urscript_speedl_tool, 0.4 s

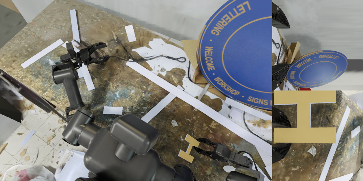R 343 1054 179, -62 65 44, 44 -18 88, 34. L -169 864 679, 96 -10 26, 26 0 -97, 76. Camera 1133, 0 90 44, 100 0 0

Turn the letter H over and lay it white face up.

speedl(in_tool([0.337, 0.191, 0.117, -0.23, 1.58, 0.33]), a=5) # right
rq_move(255) # right
speedl(in_tool([0.000, 0.000, 0.000, 0.00, 0.00, 0.00]), a=5) # left
rq_move(71) # left
